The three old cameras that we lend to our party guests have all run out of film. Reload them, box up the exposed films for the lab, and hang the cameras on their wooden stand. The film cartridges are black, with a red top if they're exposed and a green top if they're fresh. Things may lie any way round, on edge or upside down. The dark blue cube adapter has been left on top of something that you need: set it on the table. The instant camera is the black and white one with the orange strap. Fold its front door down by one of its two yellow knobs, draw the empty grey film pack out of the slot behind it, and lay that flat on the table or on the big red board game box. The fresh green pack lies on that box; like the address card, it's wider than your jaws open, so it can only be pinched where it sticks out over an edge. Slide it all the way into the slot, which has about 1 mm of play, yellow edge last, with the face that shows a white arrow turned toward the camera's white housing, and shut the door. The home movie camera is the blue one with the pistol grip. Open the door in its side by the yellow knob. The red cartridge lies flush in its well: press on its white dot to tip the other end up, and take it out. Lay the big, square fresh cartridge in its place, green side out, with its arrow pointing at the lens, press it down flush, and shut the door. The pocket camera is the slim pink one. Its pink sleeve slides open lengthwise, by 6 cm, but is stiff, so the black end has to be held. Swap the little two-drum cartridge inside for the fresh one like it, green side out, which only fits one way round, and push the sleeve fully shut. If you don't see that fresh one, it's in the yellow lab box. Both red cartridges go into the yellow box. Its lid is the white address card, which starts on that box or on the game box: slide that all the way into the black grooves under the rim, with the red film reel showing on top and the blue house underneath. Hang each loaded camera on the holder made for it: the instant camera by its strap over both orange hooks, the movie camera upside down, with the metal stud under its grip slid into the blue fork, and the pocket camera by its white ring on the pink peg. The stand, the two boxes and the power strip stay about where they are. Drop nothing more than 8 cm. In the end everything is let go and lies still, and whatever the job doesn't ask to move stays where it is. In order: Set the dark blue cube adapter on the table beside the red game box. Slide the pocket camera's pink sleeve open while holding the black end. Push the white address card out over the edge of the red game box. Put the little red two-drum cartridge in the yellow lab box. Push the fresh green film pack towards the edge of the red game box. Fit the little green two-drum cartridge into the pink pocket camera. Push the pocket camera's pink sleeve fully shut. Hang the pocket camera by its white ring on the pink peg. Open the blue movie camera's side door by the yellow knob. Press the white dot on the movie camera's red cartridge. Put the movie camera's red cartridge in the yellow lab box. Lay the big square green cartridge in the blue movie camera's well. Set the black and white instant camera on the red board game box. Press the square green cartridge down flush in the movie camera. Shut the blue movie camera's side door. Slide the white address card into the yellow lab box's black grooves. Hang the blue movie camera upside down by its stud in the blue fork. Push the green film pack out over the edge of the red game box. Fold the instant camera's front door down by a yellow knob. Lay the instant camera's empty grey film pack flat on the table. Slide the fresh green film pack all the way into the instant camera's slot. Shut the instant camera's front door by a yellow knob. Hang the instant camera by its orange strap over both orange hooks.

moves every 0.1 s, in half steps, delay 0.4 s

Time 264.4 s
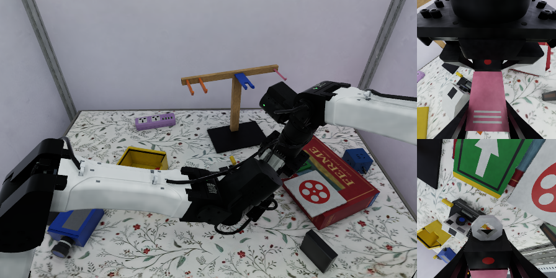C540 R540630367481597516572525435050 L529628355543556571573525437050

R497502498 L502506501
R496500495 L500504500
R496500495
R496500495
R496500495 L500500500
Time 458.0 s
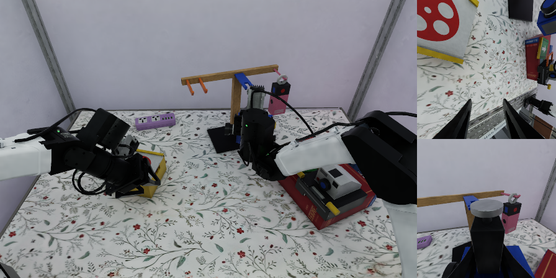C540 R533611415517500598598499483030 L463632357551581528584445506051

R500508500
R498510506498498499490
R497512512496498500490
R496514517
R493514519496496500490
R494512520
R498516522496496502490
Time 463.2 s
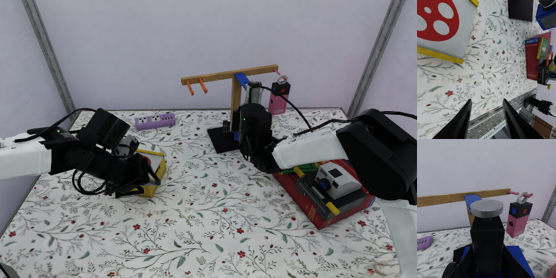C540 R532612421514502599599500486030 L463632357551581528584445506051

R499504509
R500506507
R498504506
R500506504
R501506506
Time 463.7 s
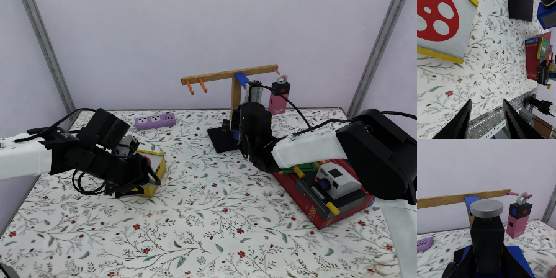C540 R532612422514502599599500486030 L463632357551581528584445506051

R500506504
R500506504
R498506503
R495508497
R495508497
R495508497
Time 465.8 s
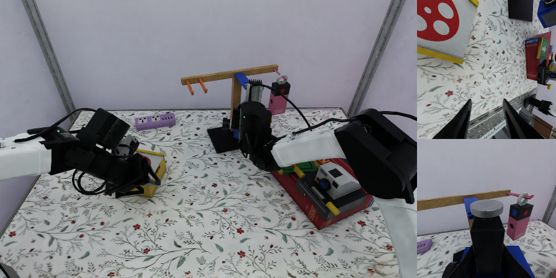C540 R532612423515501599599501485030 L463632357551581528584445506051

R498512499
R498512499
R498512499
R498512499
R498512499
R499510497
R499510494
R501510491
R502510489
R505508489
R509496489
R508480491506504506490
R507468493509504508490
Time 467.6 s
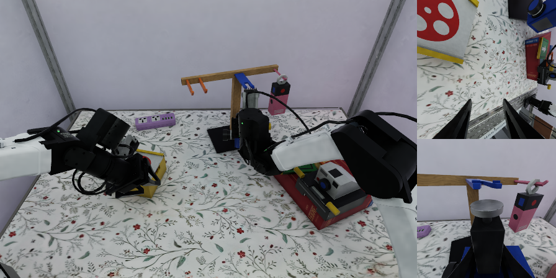C540 R531620422510509599599492490030 L463632357551581528584445506051

R512444496516508515490
R508450495513506513490
R505460496511502509490
R502468497507500507490
R498478499504498505490
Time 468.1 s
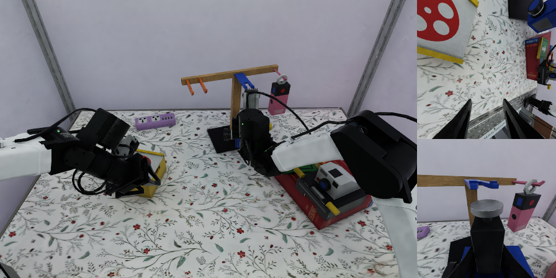C540 R532619422513507599599494488030 L463632357551581528584445506051

R498494499
R497506501
R496514502
R496514502
R496514502
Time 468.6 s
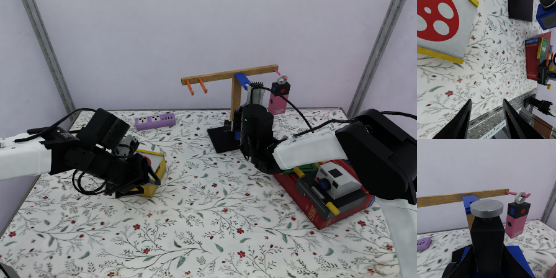C540 R533612421515501599599500485030 L463632357551581528584445506051

R496514502
R496512502
R497512501
R497512501
R497510501
R497508501
R499506502
R499506502
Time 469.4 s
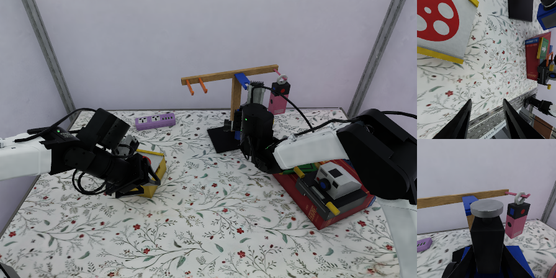C540 R533612421515501599599500485030 L463632357551581528584445506051

R499506502
R500506500
R500506500
R501506503
R498506506
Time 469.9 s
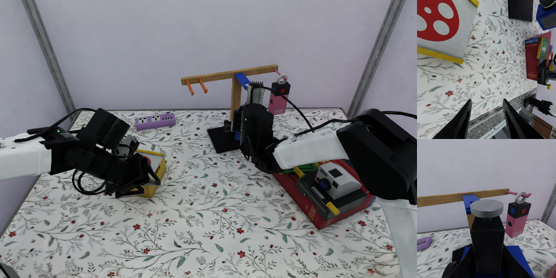C540 R533613421514502599599500486030 L463632357551581528584445506051

R497506508
R496506510
R497506512
R496506514
R496504514
R494498513
R495492511
R495488511
R497488512
R497488512
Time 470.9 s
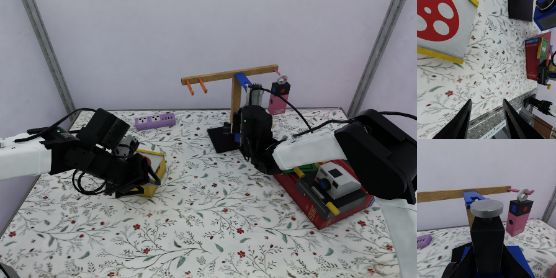C540 R532615421514503599599498486030 L463632357551581528584445506051

R496488510
R497492505
R501494503
hold
hold
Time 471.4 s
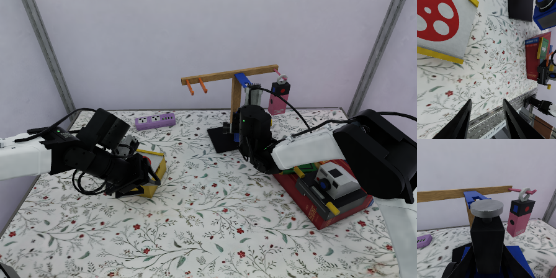C540 R532615422514503599599499487030 L463632357551581528584445506051

hold
R501500503
R500498504
R500498507
R500498507
R502498508
R502500508
R502500511
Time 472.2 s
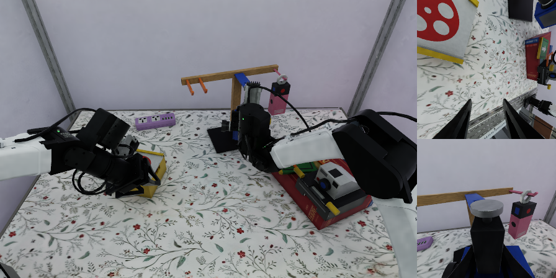C540 R531613423513502599599500487030 L463632357551581528584445506051

R502500511
R504500512
R504500512
R506500509
R507502507
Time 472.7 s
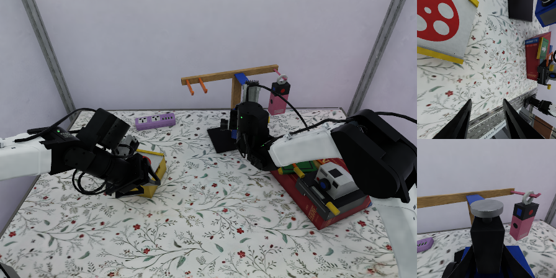C540 R530613424513502599599500487030 L463632357551581528584445506051

R507502504
R507500504
R507502504
R507500504
R505500503
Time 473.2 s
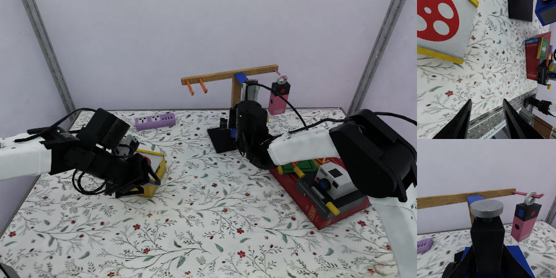C540 R530613425513502599599500487030 L463632357551581528584445506051

hold
hold
hold
hold
R498500503
R496500507
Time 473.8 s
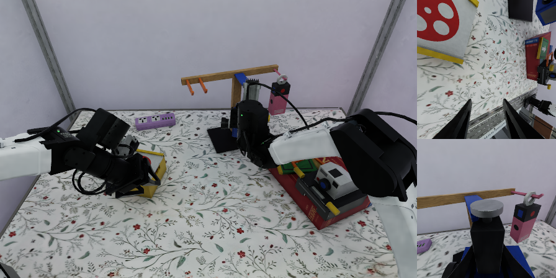C540 R531613426514502599599499486030 L463632357551581528584445506051

R496500510
R495500511
R497498512
R498498515
R496498514498502499490
R496500514
R497500512
R497502512
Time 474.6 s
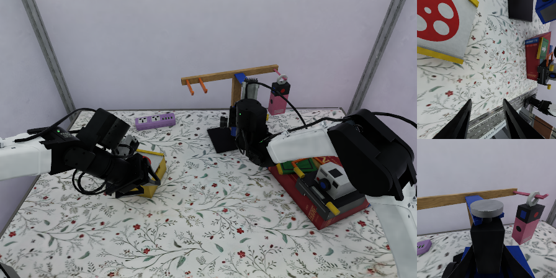C540 R530613428514502599599500486030 L463632357551581528584445506051

R498502511
R497502512
R496506510
R497508508
R498506503
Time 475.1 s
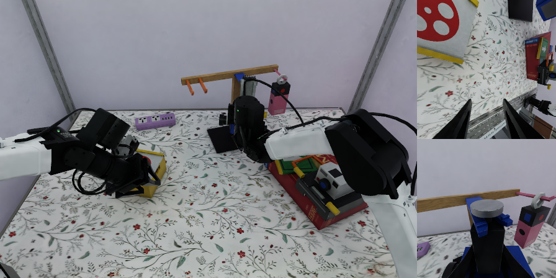C540 R529613430515503599599499485030 L463632357551581528584445506051

hold
hold
hold
R500498500500498500526
R500498500500498500526
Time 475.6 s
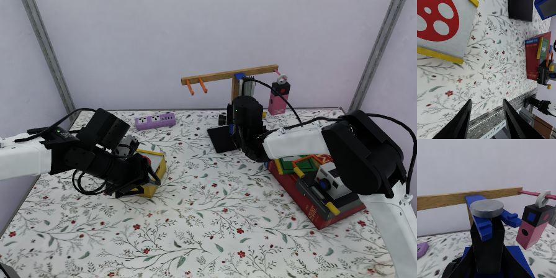C540 R529614432515503599599499485030 L463632357551581528584445506051

R500500500500498500522
R503510499
R504516498495500497500
R504516498495502497500
R504516498495502497500
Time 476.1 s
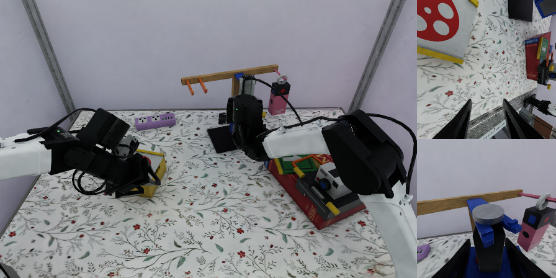C540 R528612432514501599599501486055 L463632357551581528584445506051

R501514487495502497500
R500514474495502497500
R499514464495500497500
R496510455
R495490445
R486474432
R484470417504502505500
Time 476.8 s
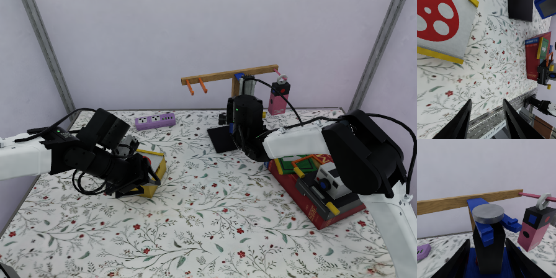C540 R529614432514502599599500486055 L463632357551581528584445506051

R485474408504504505500
R501482413496508495500
R513488423490510486500
R524482444481508474500
R530480460474504462500
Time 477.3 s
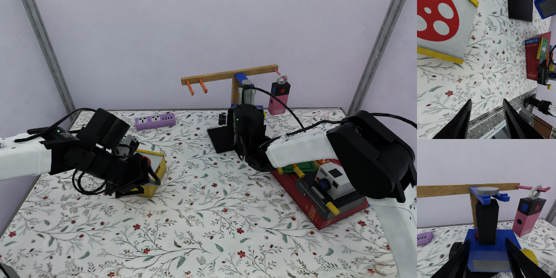C540 R527616421512506599599496488055 L463632357551581528584445506051

R527482472471500453500
R526486478468496446500
R523494486465490443500
R521490492465486443500
R527480498466484445500
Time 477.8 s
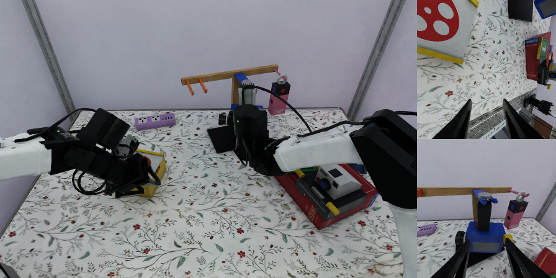C540 R529610412514511598598485488055 L463632357551581528584445506051

R529474499469484447500
R529474499468482449500
R530482498467480448500
R533488497466478450500
R536492495464478451500
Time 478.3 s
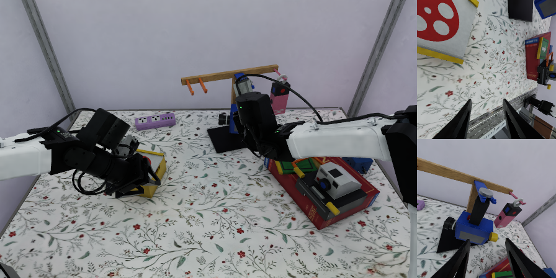C540 R533609411513524596591458498055 L463632357551581528584445506051

R539494491464476451500
R540492490463476453500
R541494488462474455500
R543496485461474456500
R547502482460472458500
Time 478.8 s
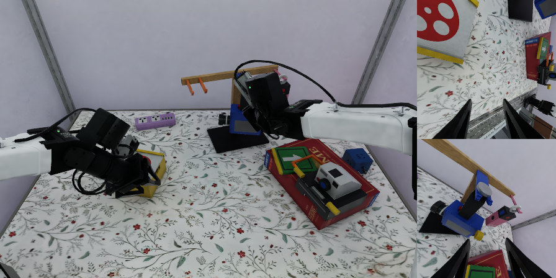C540 R539607413511539592575437517055 L463632357551581528584445506051

R548508481459472460500
R550514477458470462500
R550516477457470463500
R549526474453468466500
R550532473452468467500
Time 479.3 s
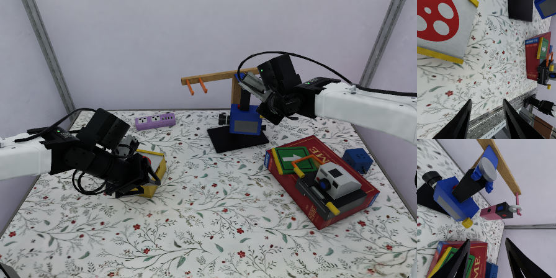C540 R547607413511555583555427541055 L463632357551581528584445506051

R551546471448468470463
R553562469443468471463
R552572467441466474476
R552572462440466476500
R553572458439466480500
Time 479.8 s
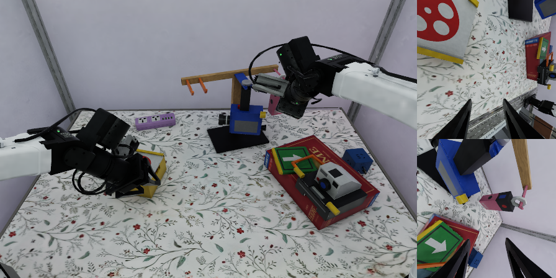C540 R558606412510569572535430563048 L463632357551581528584445506051

R552570455439466485500
R551576454437466491500
R551580449437466495500
R545584448436468500500
R538580448441472503500
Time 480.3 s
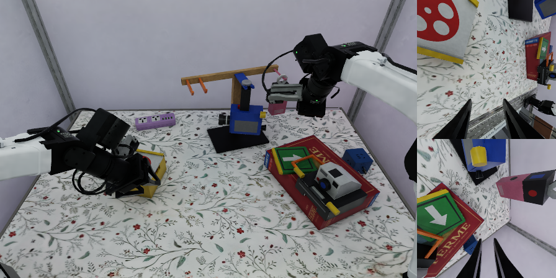C540 R569613409510586551517448584019 L463632357551581528584445506051

R526568452450476504500
R513562454457480504500
R502552459466484505500
R496546465471488505500
R496544469473490504500
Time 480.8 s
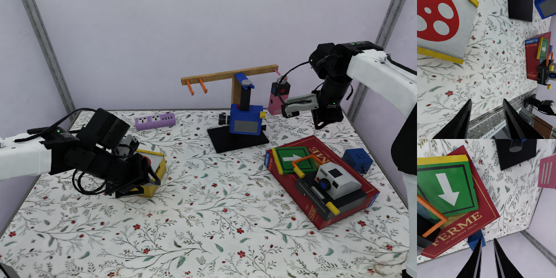C540 R581626405505597522503478597019 L463632357551581528584445506051

R498544470475492503500
R499542471476494501500
R499540471476496501500
R499540471477496502500
R501538472477496502500
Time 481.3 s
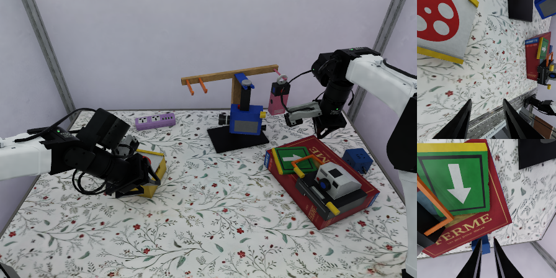C540 R582631402502599513498487599019 L463632357551581528584445506051

R501532472480496502500
R500528474481496500500
R498526473481496500500
R498526473481496500500
R498524473481496500500
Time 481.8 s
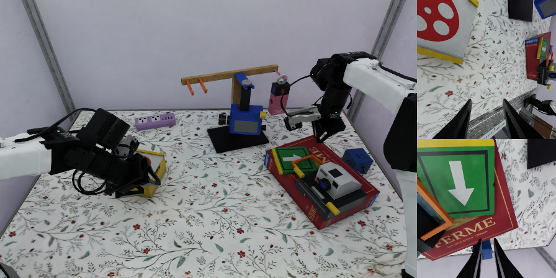C540 R582634402501600509497491600019 L463632357551581528584445506051

R498520477484496499500
R498510485490498501500
R498500492
R498494499
R499494502
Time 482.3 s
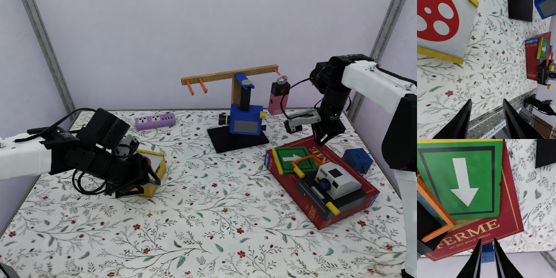C540 R582638399501600502496498600019 L463632357551581528584445506051

R499494502
R501494503
R501494503
R501494503
R501494503
R499494502
R501494503
R498508503
R497524505501502498500
R494534506
R493542503
R491544499
R488540500
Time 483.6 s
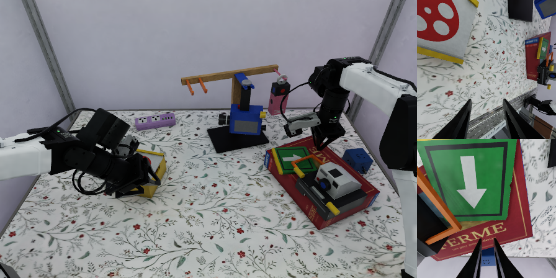C540 R582639398500600500495500600019 L463632357551581528584445506051

R485534498
R481526497
R476524497498500499500
R473522497497496498500
R473522497497494498500
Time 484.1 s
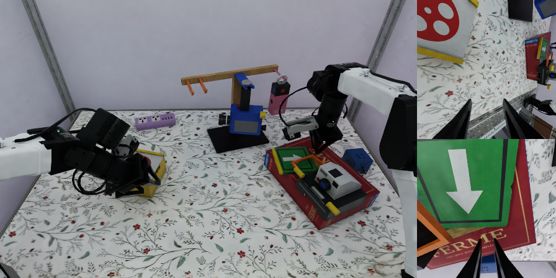C540 R582643399500600501495499600019 L463632357551581528584445506051

R474522500497492498500
R474522500497488498500
R473520504497486498500
R473522504497484498500
R473522504495484497500
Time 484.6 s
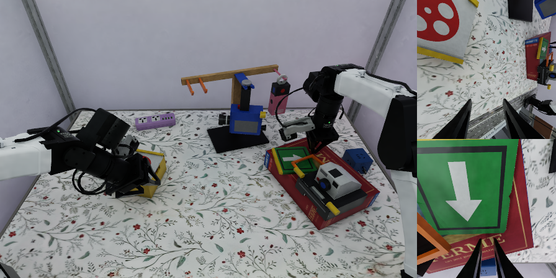C540 R579643399500600502494498600019 L463632357551581528584445506051

R473524497493484496500
R473524497493484496500
R474524496493482496500
R475524494493482496500
R483522494493486496500
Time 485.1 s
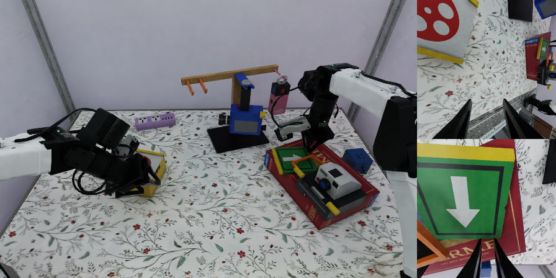C540 R575643401499600504487496599019 L463632357551581528584445506051

R488524493492490497500
R493522493492494497500
R493524493492496497500
R493524493492496497500
R493524493492498497500
